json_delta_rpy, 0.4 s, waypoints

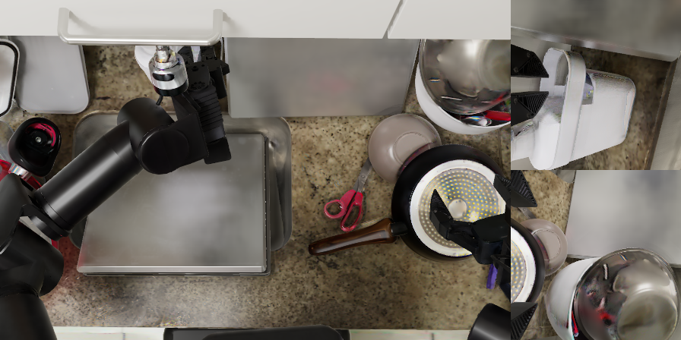R 373 -340 204, 78 20 -59, 24 -97 -1, 103. L 628 122 162, 72 13 -68, -21 98 -3, 17. Camera 157 9 1266, 22 0 -98, 1 -100 0

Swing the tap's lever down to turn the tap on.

{"left": {"position": {"x": -33.1, "y": -6.6, "z": 39.8}, "rotation": {"roll": 1.5, "pitch": -7.7, "yaw": -0.5}, "grip": 0.15}}
